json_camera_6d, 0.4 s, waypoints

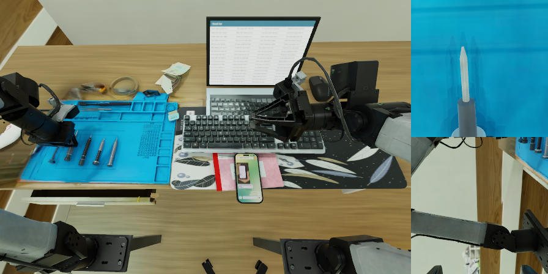R 110 -36 393, -99 4 14, 14 45 88, 37. L -426 20 586, 0 42 91, 100 3 -1, 13. Camera 551, -1 -45 -89
{"right": {"position": [0.110, -0.036, 0.393], "rotation": [0.030, -0.890, 0.455, 0.139, 0.454, 0.880], "gripper": 0.037}, "left": {"position": [-0.426, 0.020, 0.586], "rotation": [0.032, -0.907, 0.420, 0.999, 0.029, -0.015], "gripper": 0.013}}

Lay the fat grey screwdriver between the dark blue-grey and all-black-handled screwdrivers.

{"right": {"position": [0.110, -0.036, 0.393], "rotation": [0.030, -0.890, 0.455, 0.139, 0.455, 0.880], "gripper": 0.038}, "left": {"position": [-0.427, 0.028, 0.589], "rotation": [0.022, -0.893, 0.449, 1.000, 0.016, -0.018], "gripper": 0.000}}
